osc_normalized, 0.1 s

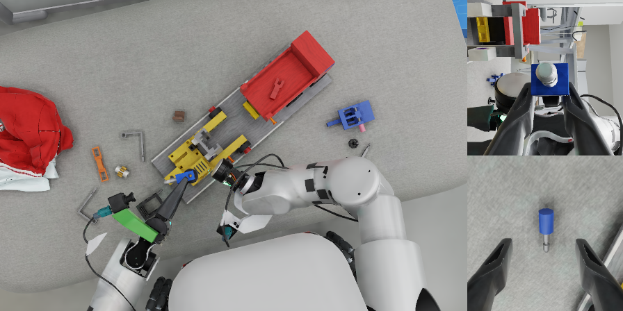R 216 -17 22, 8 16 -98, 72 67 17, 40. L 251 86 154, 72 -69 -1, -1 -2 100, 19. Camera 204 9 1023, 9 -3 -100, -22 -97 1

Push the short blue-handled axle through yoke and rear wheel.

[0.002, 0.006, -0.004, 0.003, -0.001, -0.005, -0.28, 0.000, 0.000, 0.000, 0.000, 0.000, 0.000, 1.00]
